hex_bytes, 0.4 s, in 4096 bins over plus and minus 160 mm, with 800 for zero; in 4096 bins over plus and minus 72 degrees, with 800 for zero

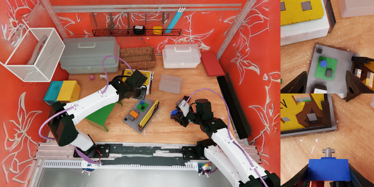R 185 753 308, -62 64 46, 65 9 75, 44. L -11 680 407, 29 84 45, 92 -12 -37, 47. Camera 845, -2 86 51, 100 2 0

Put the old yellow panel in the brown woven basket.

780CB170B80A80981BFFF4E2ADD6E37CB7B79547EE
